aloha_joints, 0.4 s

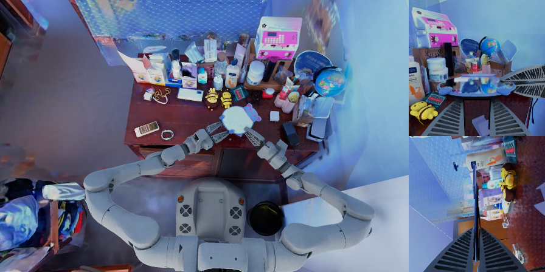R joints -8 -78 -114 -102 158 -16 49, 539 -143 155, 70 71 4, -12 18 -98, 6. L joints 4 63 109 -112 -61 -20 4, 554 -44 150, 56 -80 -20, -82 -57 -1, 42. Camera 77 51 1323, 34 1 -94, 4 -100 0
[0.072, 1.102, 1.899, -1.959, -1.072, -0.346, 0.073, 0.35, -0.148, -1.361, -1.988, -1.783, 2.752, -0.275, 0.864, 0.05]

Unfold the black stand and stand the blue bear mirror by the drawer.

[0.086, 1.099, 1.905, -1.944, -1.060, -0.361, 0.072, 0.47, -0.148, -1.362, -1.988, -1.785, 2.753, -0.275, 0.866, 0.00]
